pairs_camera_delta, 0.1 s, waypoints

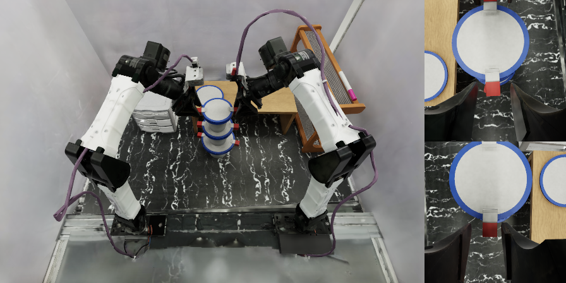R 80 -106 679, -77 33 55, -1 -86 50, 38. L -47 -108 675, 84 28 47, -1 87 -50, 38. Camera 846, -2 -51 -86

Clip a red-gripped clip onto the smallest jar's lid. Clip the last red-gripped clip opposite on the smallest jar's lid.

R: position x=+42 y=-7 z=-9 rotation rx=-0.3 ry=+2.7 rz=+0.8 grip=+41 | L: position x=-40 y=-3 z=-7 rotation rx=-0.7 ry=-2.4 rz=-0.9 grip=+40
